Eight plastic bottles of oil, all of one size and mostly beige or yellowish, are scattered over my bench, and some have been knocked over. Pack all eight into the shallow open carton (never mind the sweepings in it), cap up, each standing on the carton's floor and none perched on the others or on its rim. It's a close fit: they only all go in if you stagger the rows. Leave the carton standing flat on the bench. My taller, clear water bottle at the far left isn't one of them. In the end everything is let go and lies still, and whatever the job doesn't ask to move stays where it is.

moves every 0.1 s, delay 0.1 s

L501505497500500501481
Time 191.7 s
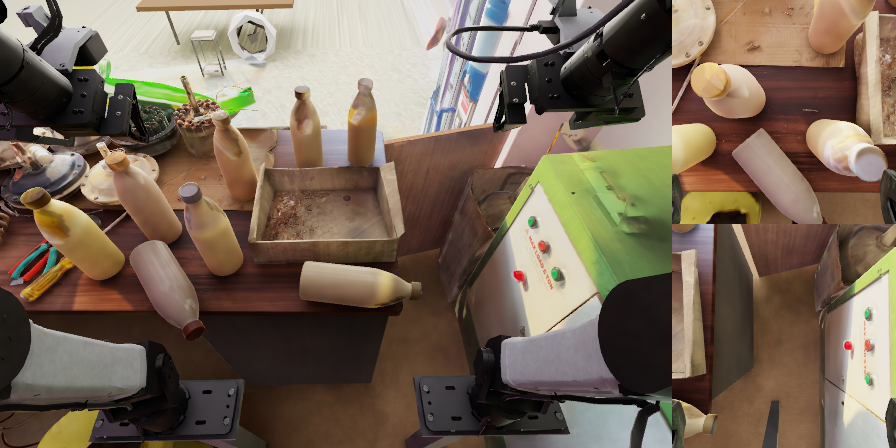C552 R565567345500589546600499501098 L422570342499590544600500502098

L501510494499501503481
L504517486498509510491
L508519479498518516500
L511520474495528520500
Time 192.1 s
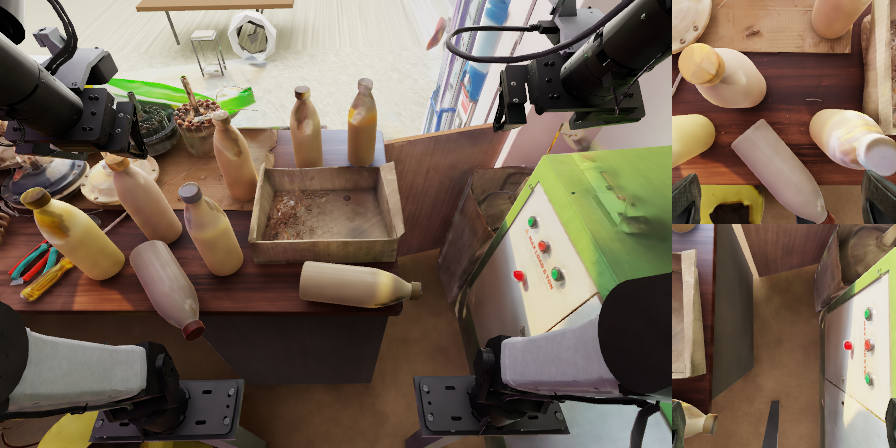C552 R565567345500589546600499501098 L423576339497592540600504499080

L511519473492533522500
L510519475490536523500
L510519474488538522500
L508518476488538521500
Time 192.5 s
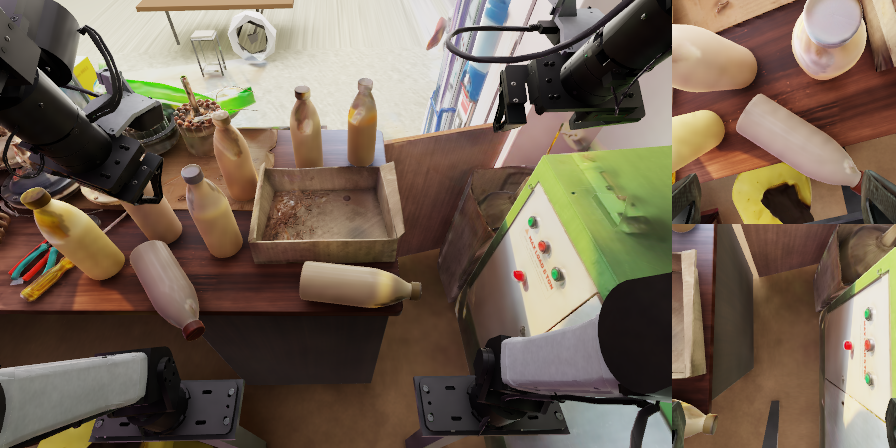C552 R565567345500589546600499501098 L428583331492594532592520465080

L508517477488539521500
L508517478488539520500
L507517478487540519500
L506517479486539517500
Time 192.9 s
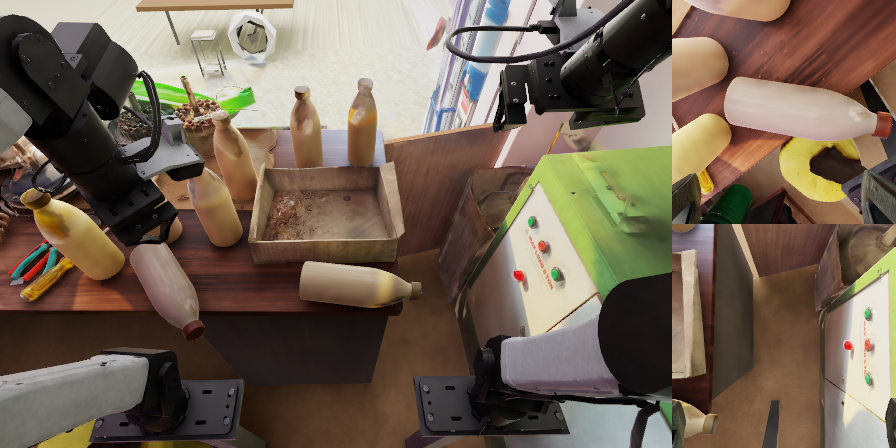C552 R565567345500589546600499501098 L432590323485596521565526429080

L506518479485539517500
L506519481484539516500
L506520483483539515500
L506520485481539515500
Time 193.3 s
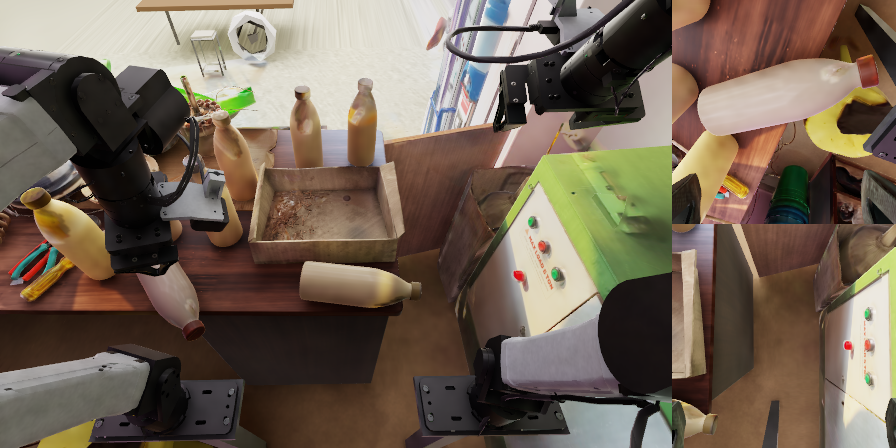C552 R565567345500589546600499501098 L435597317476596512527518406080

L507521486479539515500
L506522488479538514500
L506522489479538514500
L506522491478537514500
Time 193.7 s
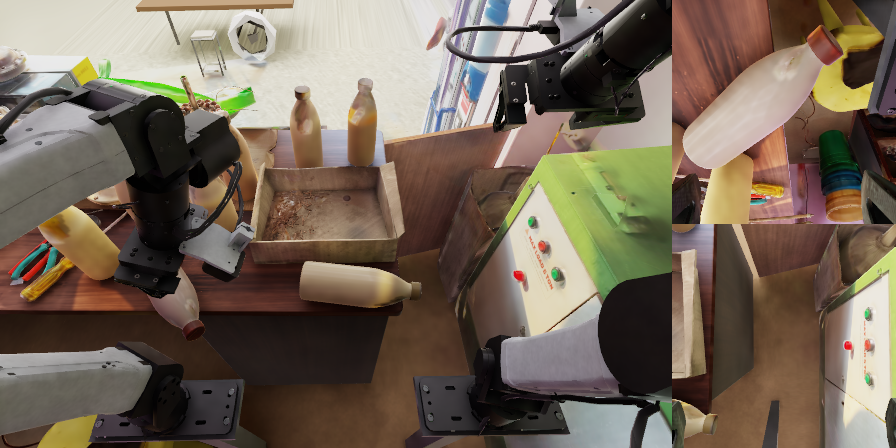C552 R565567345500589546600499501098 L439605313465594501487497401080

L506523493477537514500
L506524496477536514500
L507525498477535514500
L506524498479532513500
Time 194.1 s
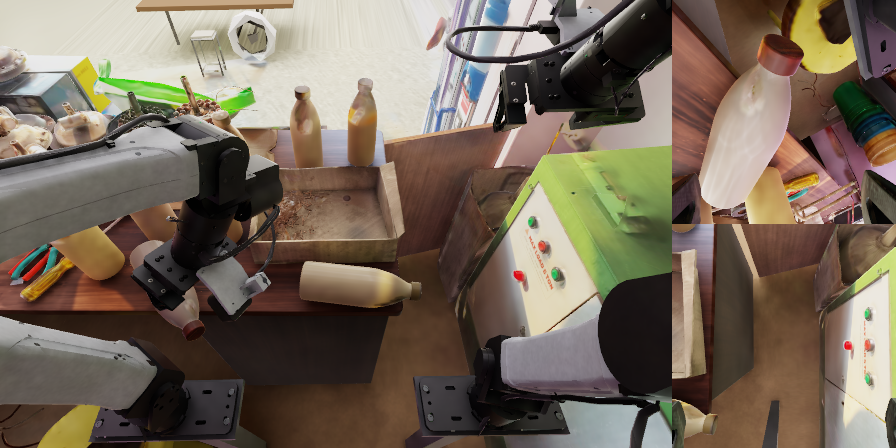C552 R565567345500589546600499501098 L441613310450587493455468417080

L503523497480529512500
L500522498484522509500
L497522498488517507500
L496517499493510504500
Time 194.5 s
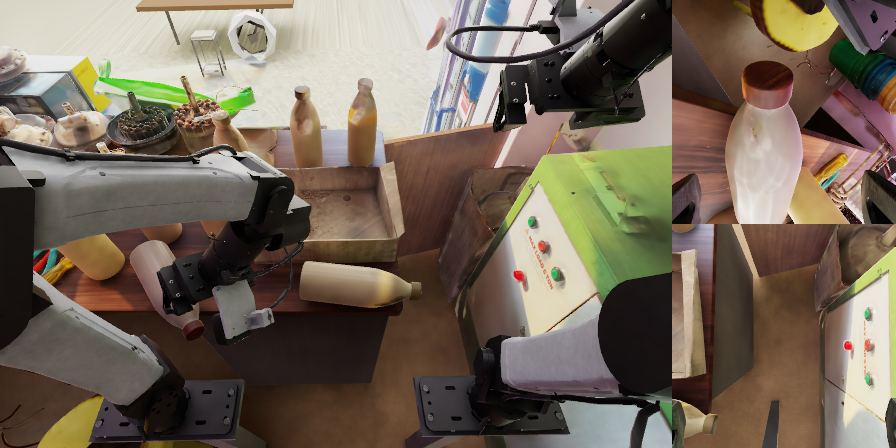C552 R565567345500589546600499501098 L443621309439578491441447439080

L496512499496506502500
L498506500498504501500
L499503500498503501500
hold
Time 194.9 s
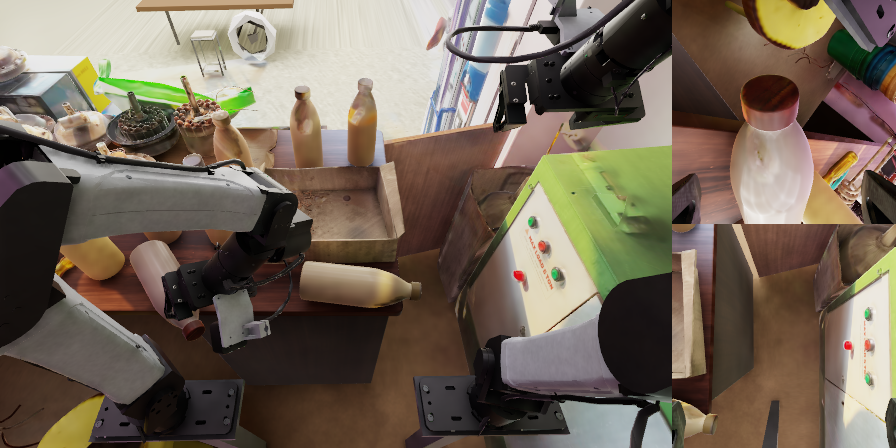C552 R565567345500589546600499501098 L442625309437577491439444444080

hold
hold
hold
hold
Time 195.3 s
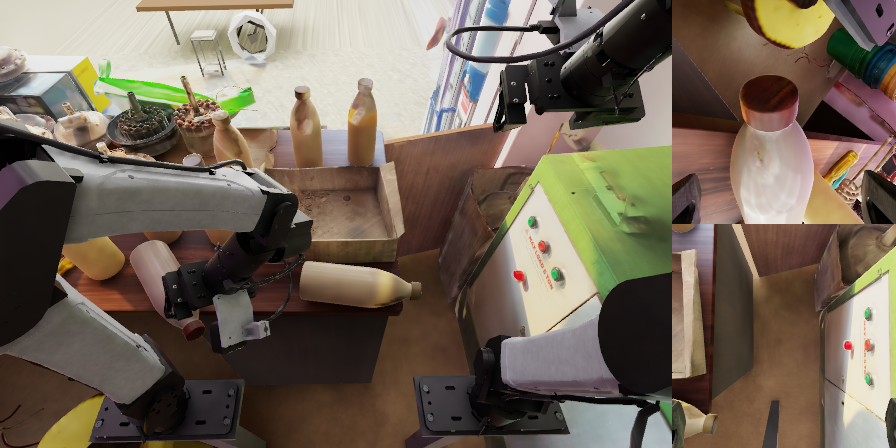C552 R565567345500589546600499501098 L441625309436577491439443445080

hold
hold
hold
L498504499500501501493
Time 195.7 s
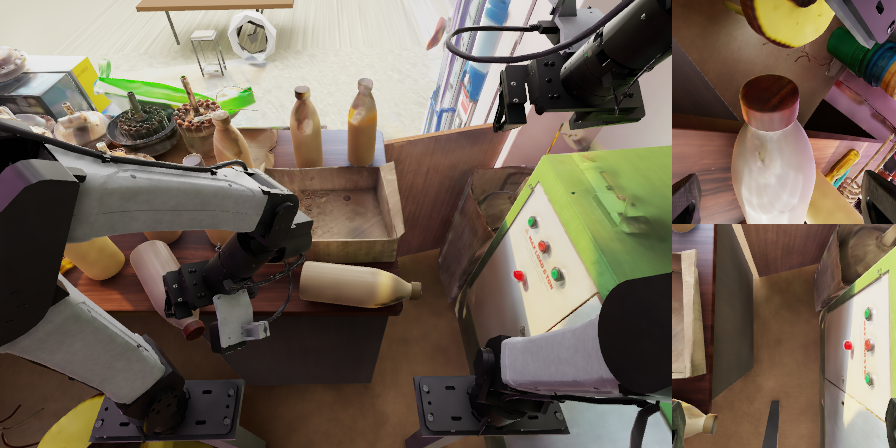C552 R565567345500589546600499501098 L441625309436576492439442446080

L497509498499502503493
L491517495497502505490
L487522494496503506493
L484520494497502505492
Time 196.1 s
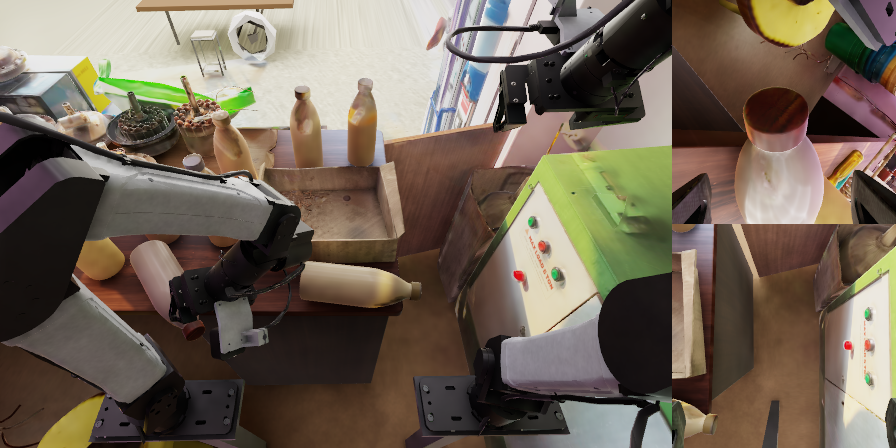C552 R565567345500589546600499501098 L440630308434574492439440448068

L484517495498500503495
L488511497
L491507498
L494502500
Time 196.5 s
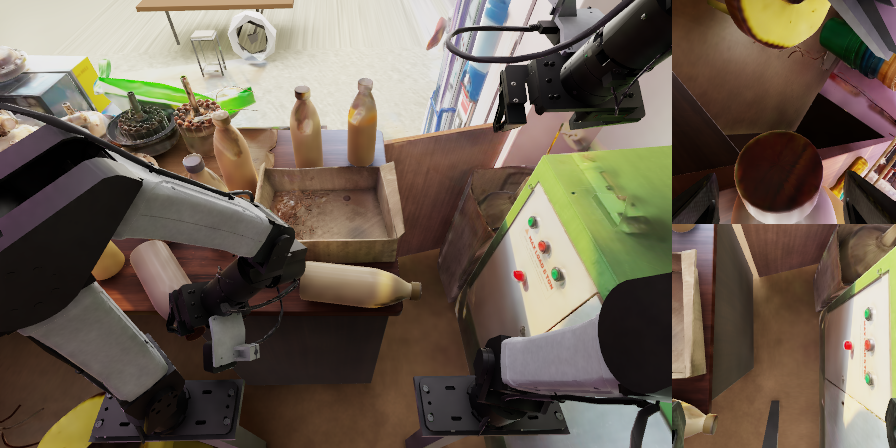C552 R565567345500589546600499501098 L436636306431572492440437451062

L496500500
L497500500
L498500500
hold
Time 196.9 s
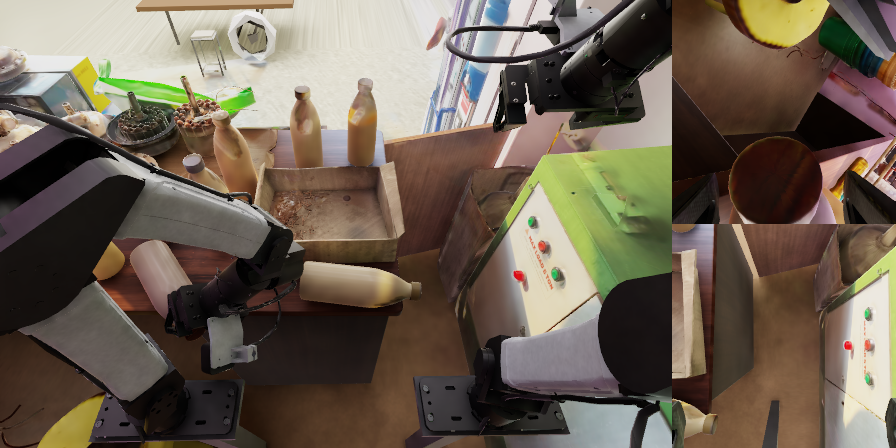C552 R565567345500589546600499501098 L435636306431572492440436451062

hold
hold
hold
hold
hold
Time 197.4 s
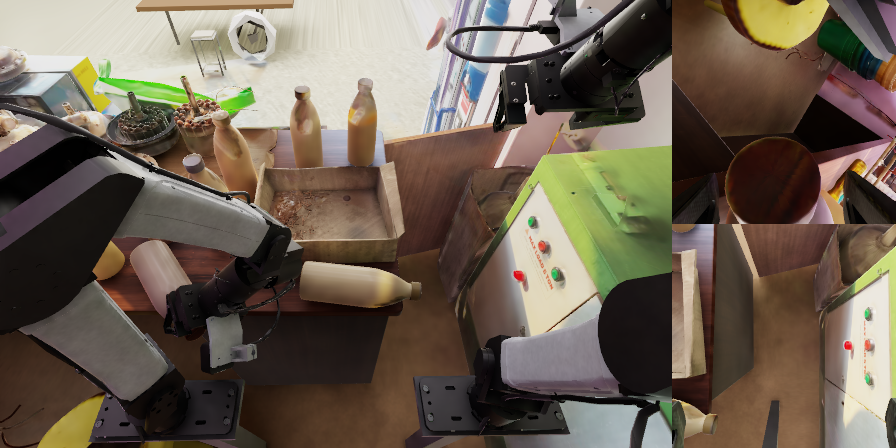C552 R565567345500589546600499501098 L435636306431572491441436451062

hold
L500500501500499499460
L500500501500499499460
L501500500500500500460
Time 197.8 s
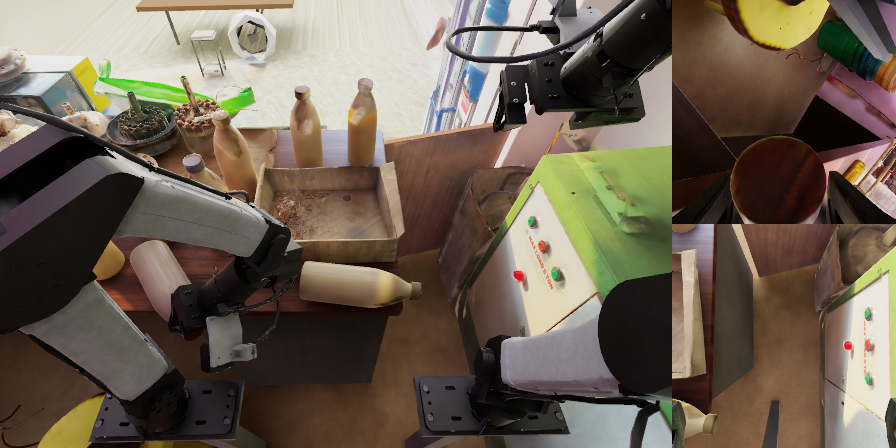C552 R565567345500589546600499501098 L435636306431572490441437450046

L501500500500500500460
L501500500500500499460
L505491502501499498490
L509482504502499496490
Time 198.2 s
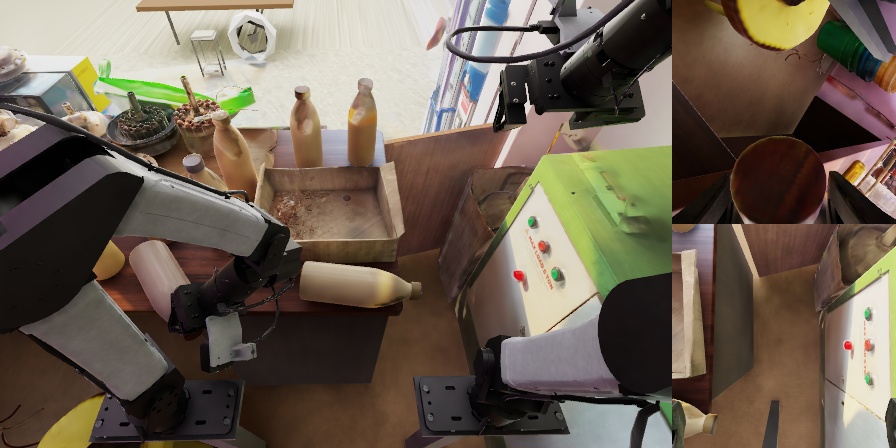C552 R565567345500589546600499501098 L435636306431572490441436450046

L521467502503494489490
L532457500506490483490
L544451499509487474490
L553449497510486469490
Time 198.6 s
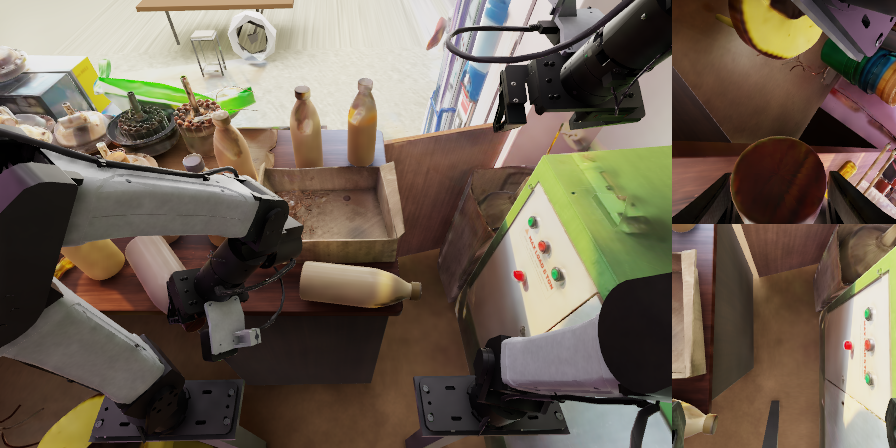C552 R565567345500589546600499501098 L440625306439578487438443446046

L558447497511485466490
L559447495509485465490
L558446497507485465490
L557444499505486465490
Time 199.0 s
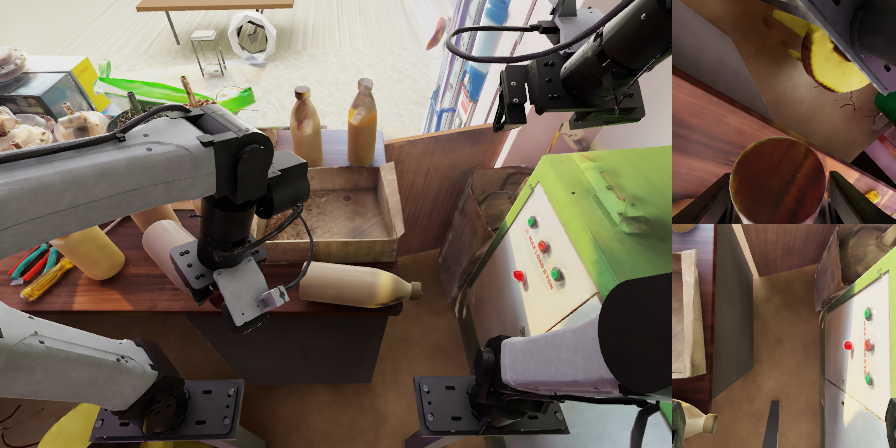C552 R565567345500589546600499501098 L457608307470595492431473433046

L557443506502487465490
L557444510500489465490
L558445520496491464490
L558448528493494464490
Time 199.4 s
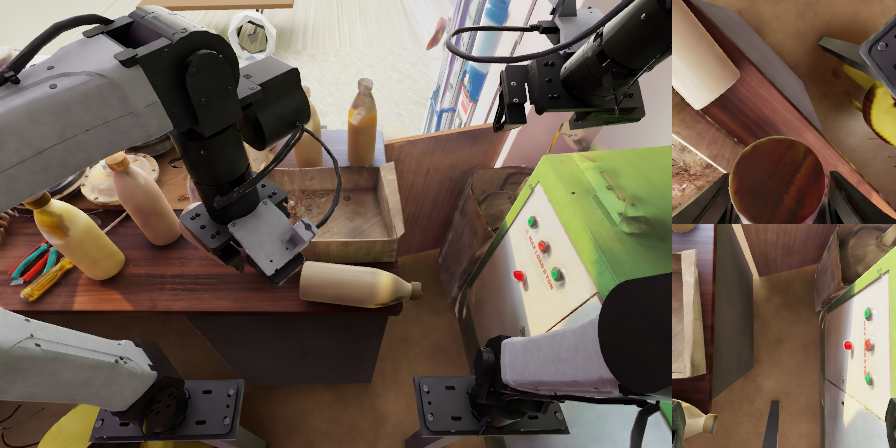C552 R565567345500589546600499501098 L475591312507600498434503425046

L558454537490495463490
L558458540488497461490
L556468543485498461490
L553474542481499460490
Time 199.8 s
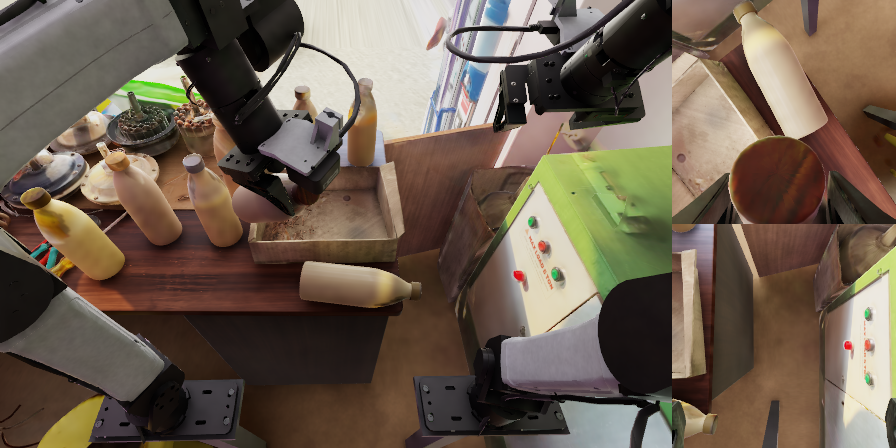C552 R565567345500589546600499501098 L490580327540591492446516417046

L549481540478499461490
L547484538476499461490
L543489534476500463490
L539491532476500464490
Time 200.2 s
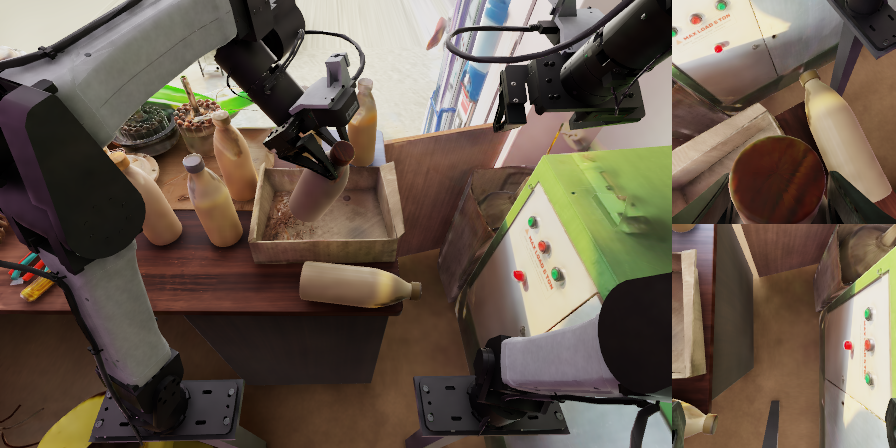C552 R565567345500589546600499501098 L503581343567571476456512411046

L533496527479499469490
L528500524481498473490
L520507513485498481490
L514514506488498487490
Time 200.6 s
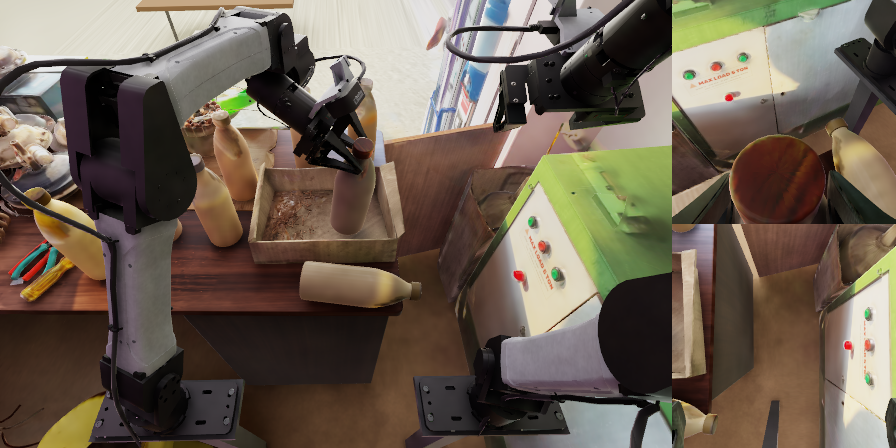C552 R565567345500589546600499501098 L512589353581548465459502409046

L507511499491499491490
L505507497492499493490
L504498498494499494490
L504493498495499494490
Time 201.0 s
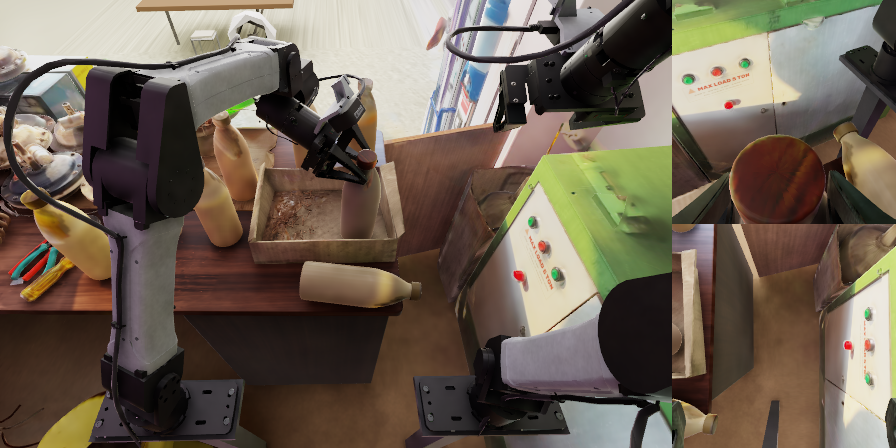C552 R565567345500589546600499501098 L514596354583543464460500408046

L504491498495499494490
L504491498495499494490
L504490499496499494490
L504490499496499494490
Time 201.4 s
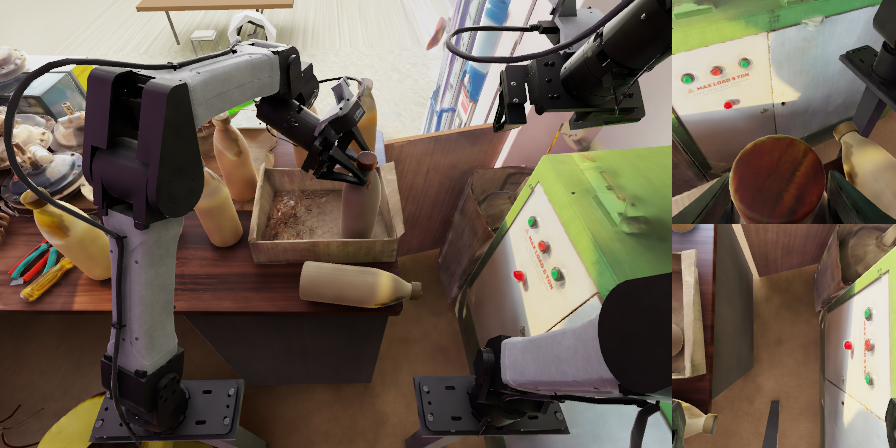C552 R565567345500589546600499501098 L514596353583542464460500408046

L503491499496499495490
L502493499497500496490
L501495499
L501498500
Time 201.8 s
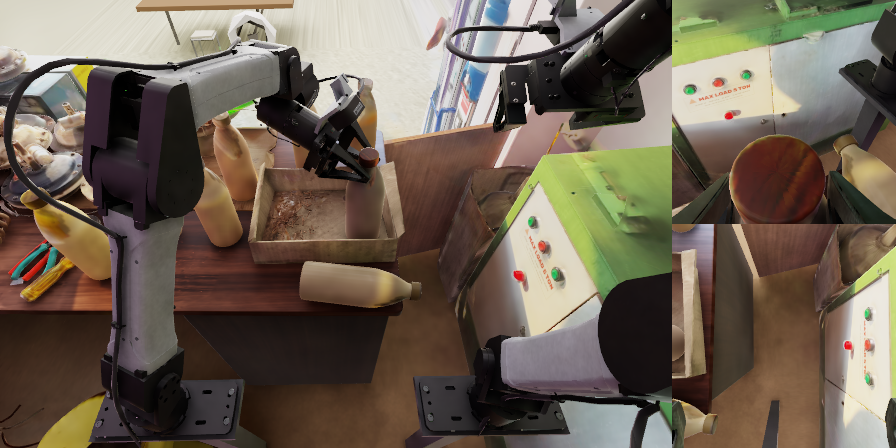C552 R565567345500589546600499501098 L515594353585537463461499408046

hold
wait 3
L501499499500500501490
L503498497499499501490
L506499493
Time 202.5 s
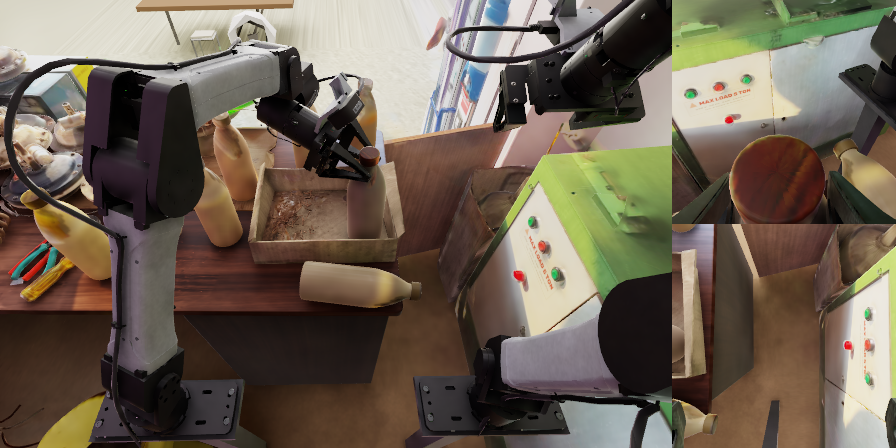C552 R565567345500589546600499501098 L515594353586536463461499408046

L508499489
L509497485
L511491482501501500490
L510492482
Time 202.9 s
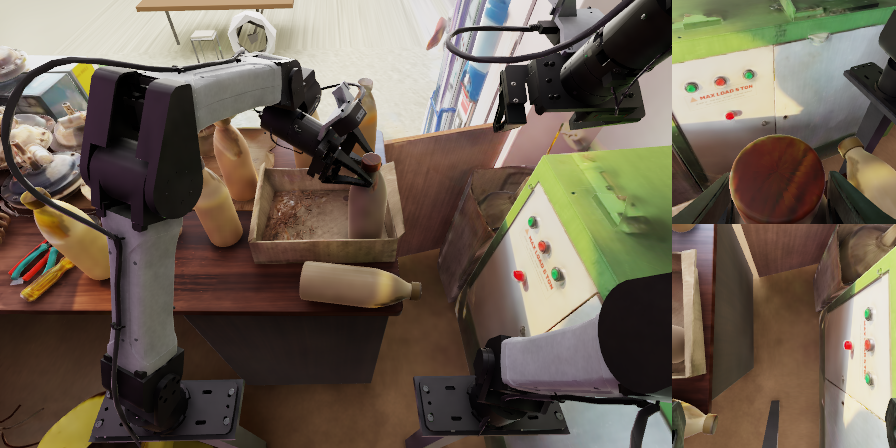C552 R565567345500589546600499501098 L517597353586536464463497407046

L508495485502501500490
L505498489
L504500490
L504500491
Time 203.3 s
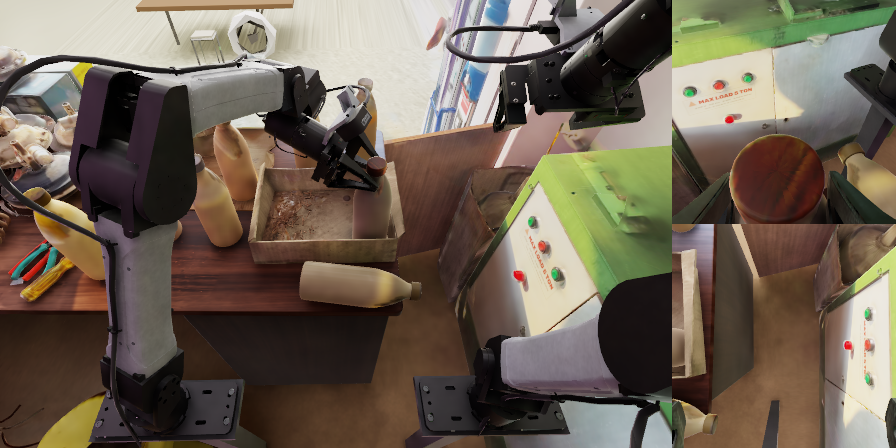C552 R565567345500589546600499501098 L518597352587536465463498407046

L504499491
L504499491
L503499491
L503499491
L503499491
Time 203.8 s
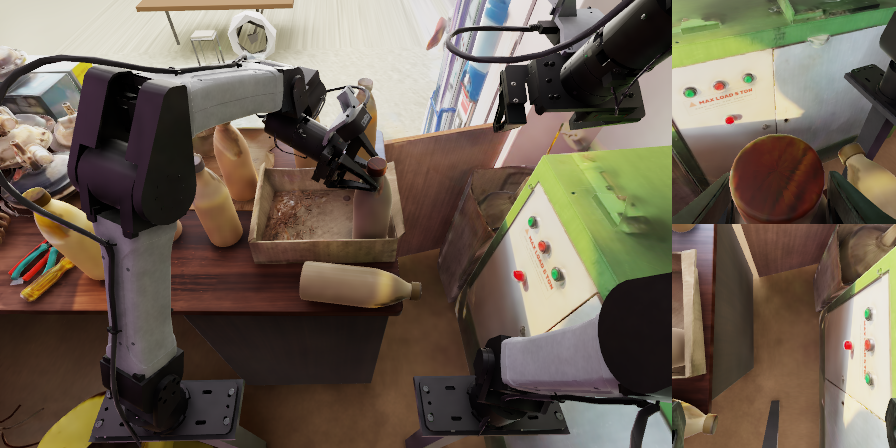C552 R565567345500589546600499501098 L518597351587535465463499407046

L503499492
L502500494
L500500498500500502515
L499500500500499502515
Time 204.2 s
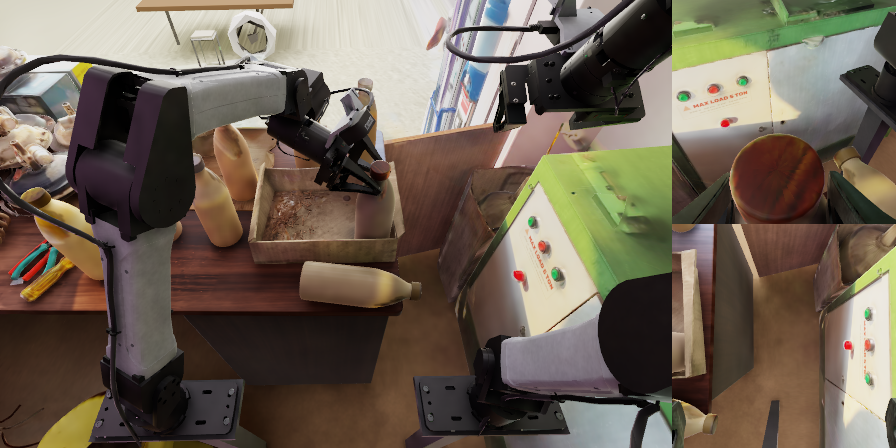C552 R565567345500589546600499501098 L520597349586535463461499408046

L499500501500499502513
L498499502
L498499502
L499498503
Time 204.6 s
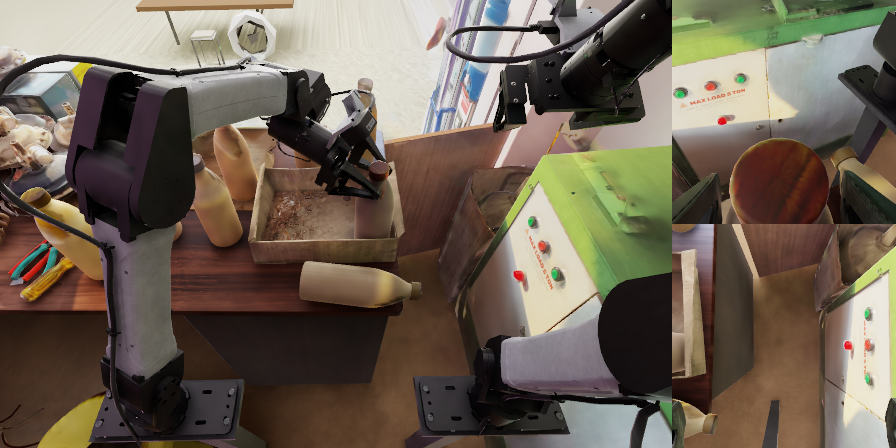C552 R565567345500589546600499501098 L520598349586536463462497408060

L499498502
L499498502
R498502506500503500476 L498490504504501498500
R497504512500505500476 L497482507506501497500
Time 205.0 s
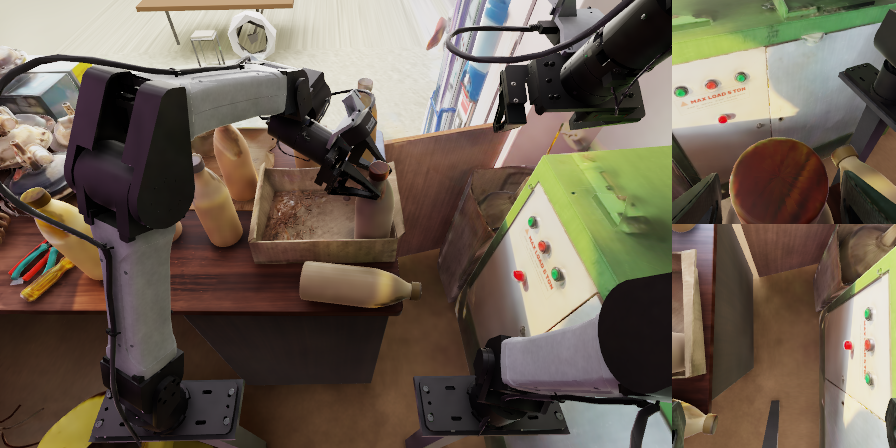C552 R565567345500589546600500501092 L519598349585537463462497408060

R486509526501505500488 L491470510507500497500
R477514537501505500500 L484465512506499499500
R465518547503504500500 L464465513503493503514
R460520553505504499500 L449467514502488505514
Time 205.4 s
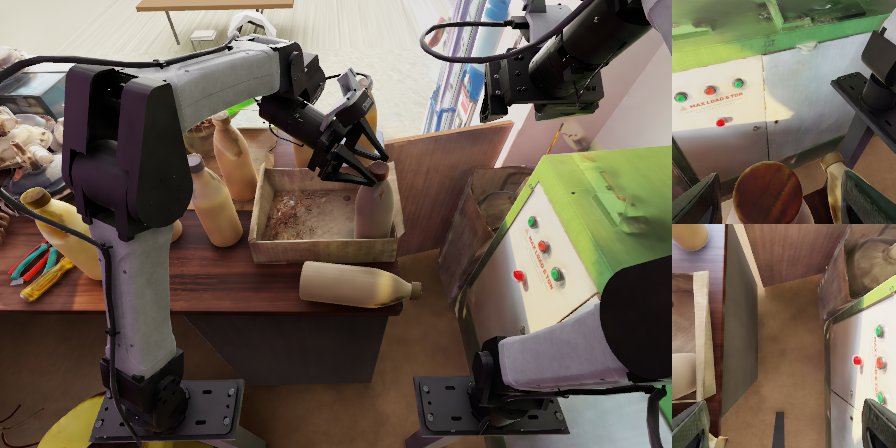C552 R558569355500587549600500501075 L516588349585538463462495407063

R457518556507504499500 L434479511499482508507
R457516556508504499500 L427486508499478510500
R457512558511505499500 L424495503496475511500
R455506560514505499500 L424502501494474512500
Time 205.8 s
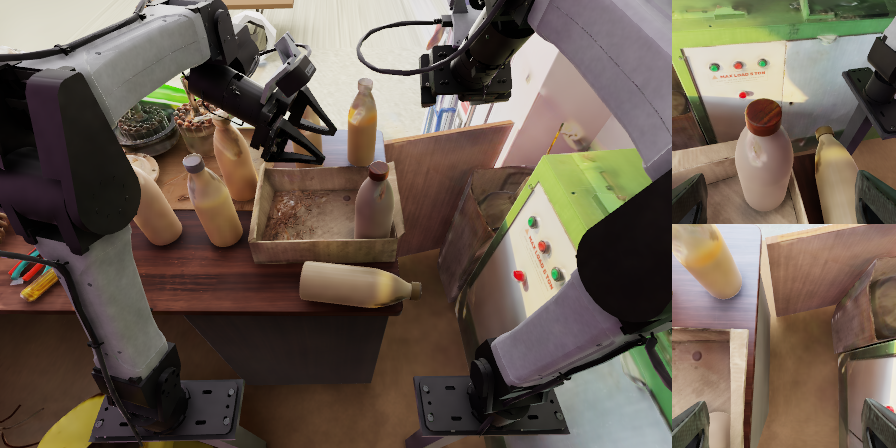C552 R539576377499581558600500503075 L491578351588546485487492401073

R455505559515505500500 L425507502494472511500
R455505559515505500500 L426509502496471511500
R459509553513504500500 L426510502497470511500
R461511550512504500500 L426510502498469511500
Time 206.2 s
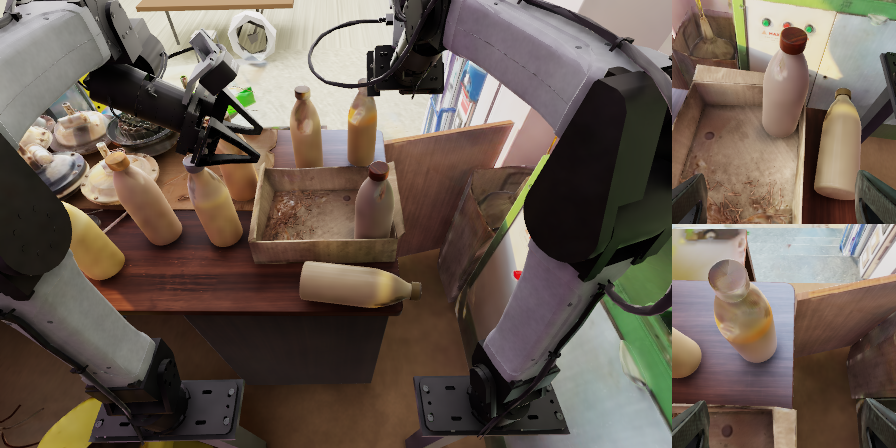C552 R524580395498573569600500503075 L468578351584554509516490402073

R472514539508503500500 L428513501498469510500
R480514531506502500500 L430515500497469509500
R491510520504502500500 L439518500497472507500
R496505514504502500500 L447520501497475506500
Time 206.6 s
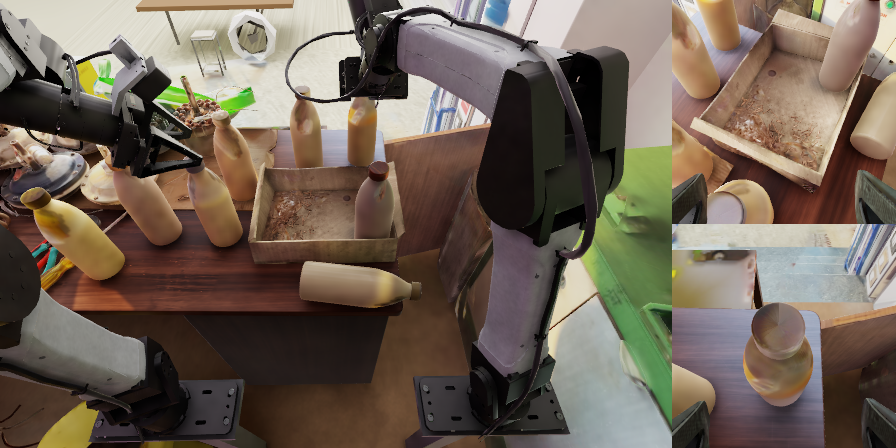C552 R515589407499569573600499502075 L444579350569561538550497413073

R498498509503502500500 L465523503496482503500
R499498505 L479526506496488500500
R499499504 L492525506496494499500
R499498504 L498521505496497498500
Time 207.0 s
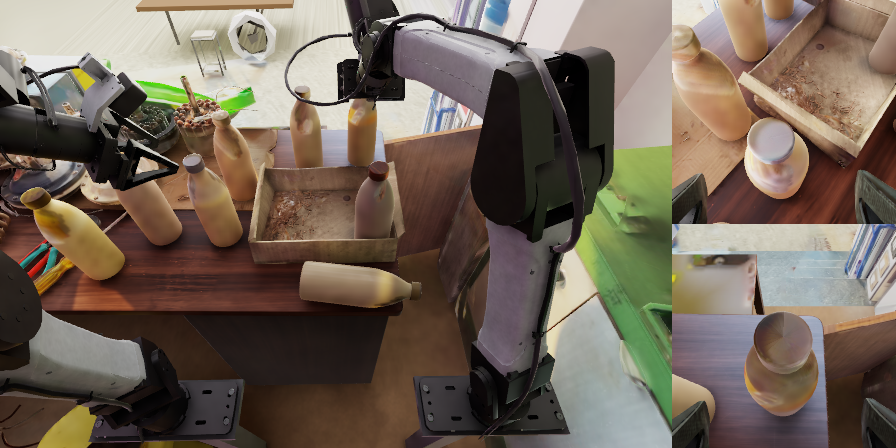C552 R515590408499568574600500502075 L433584351558564550564501424073

R499498504 L499514503497498498500
R499498504 L499509502498499498500
R499497504 L498507502
R498495503 L499506502
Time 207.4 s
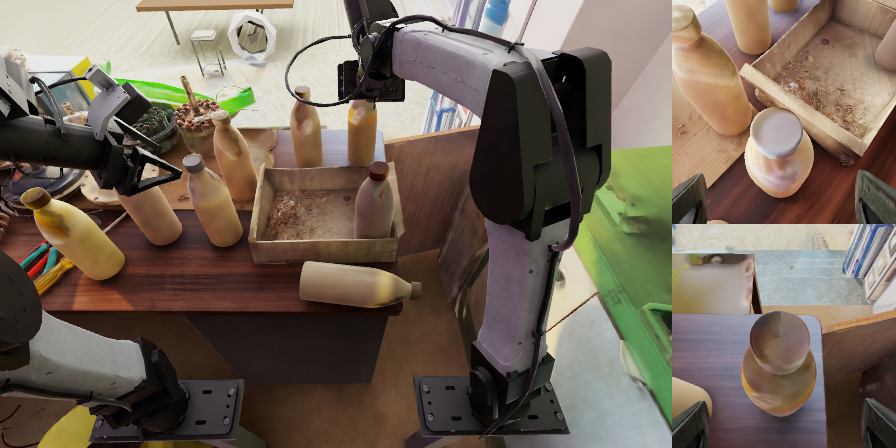C552 R515591409500568573600499501075 L433587352558564550566500425073

R498494502 L499506502
R498496501 L499506502
R498498501 L499505501
R499499500 L500504501
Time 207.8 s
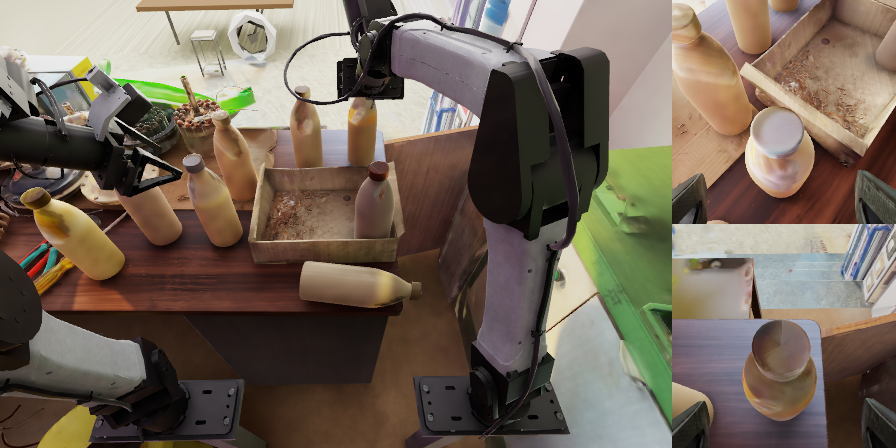C552 R515589409500567574600499500075 L433588352558564550566500425074

L500504502
L500503502
L500503501
hold
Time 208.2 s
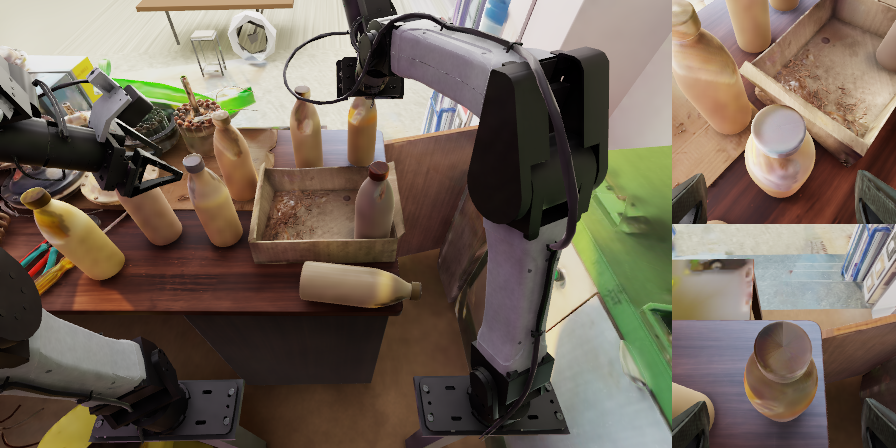C552 R514589409500567575600499500075 L433588352558565550566499425074

hold
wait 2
R499500509502499501500
R498499518503498502500
R500509525502498501488
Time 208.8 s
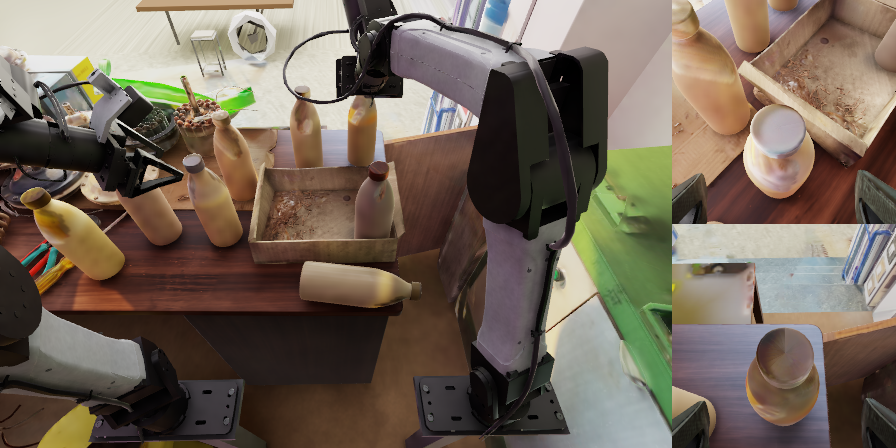C552 R514588411500565576600500500075 L433589352558564550566498425074

R502520527500499500488
R503523521498499500491
R504521514497499499500
R503509507
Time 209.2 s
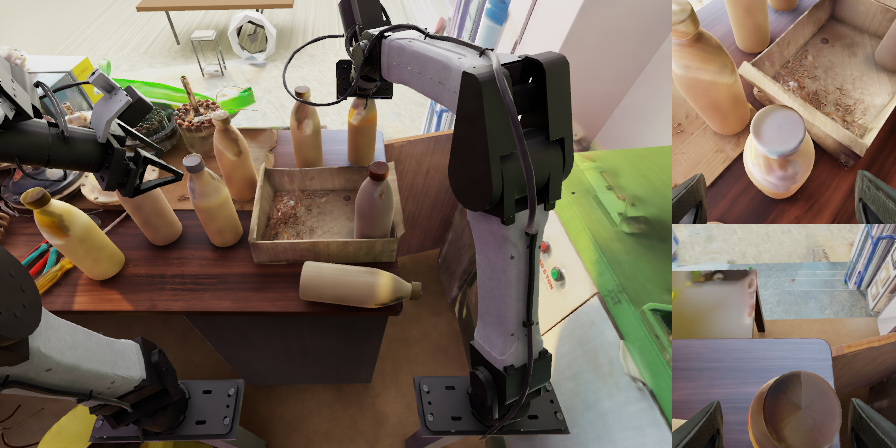C552 R513594418500565576600500500061 L433589352558564550566498425074

R502500504
R503497503
R503498503
R503499502
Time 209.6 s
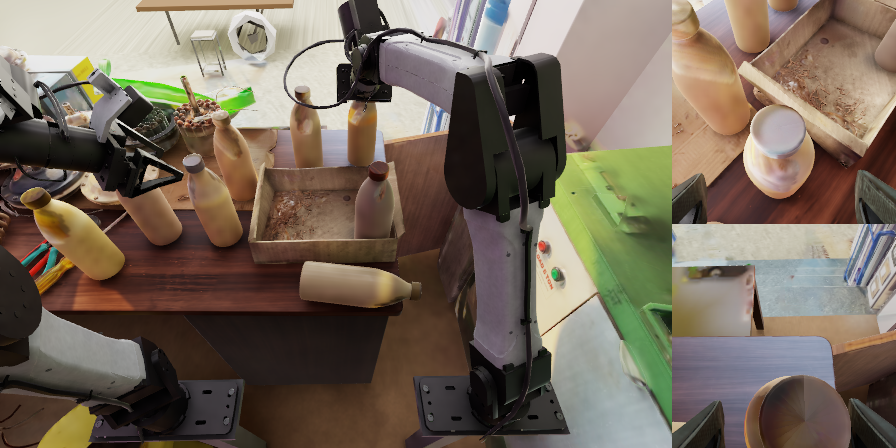C552 R513596419500565576600500500060 L433589352558564550566498425074

R503499502
R501501501500499500460
R500501500500499501460
R499501500500499500460
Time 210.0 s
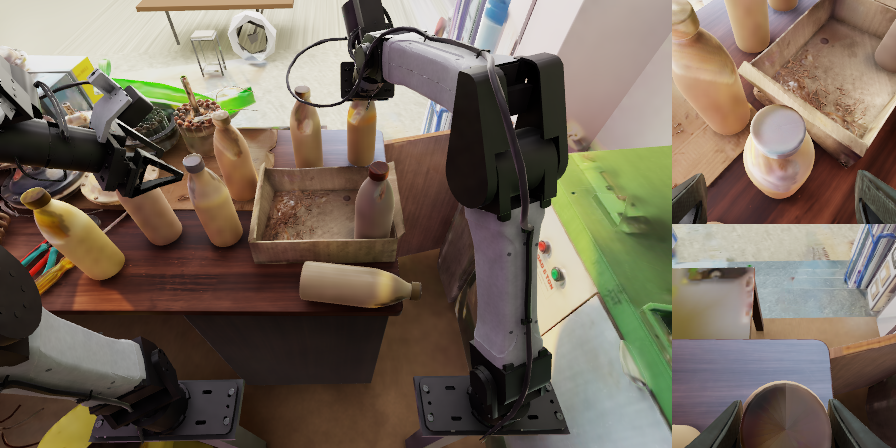C552 R513595420499565576600500501041 L433589352558564550566498425074

R500501500500500500460
R500501500500500500460
R500491500
R500482500
